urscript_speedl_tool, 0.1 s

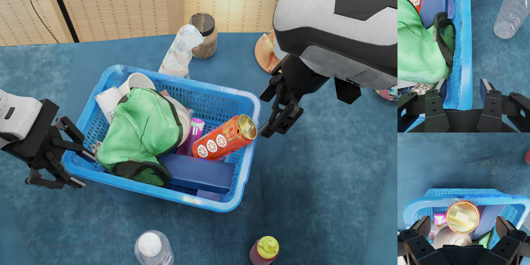R 123 613 351, -40 90 -16, -13 -22 -97, 85. L -223 675 266, 56 81 -15, -26 -1 -97, 44. Camera 784, 0 89 46, 100 0 0

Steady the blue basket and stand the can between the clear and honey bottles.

speedl(in_tool([-0.005, -0.024, -0.002, -0.04, -0.10, -0.06]), a=5) # right
rq_move(1) # right
speedl(in_tool([0.000, 0.000, 0.000, 0.00, 0.00, 0.00]), a=5) # left
rq_move(122) # left
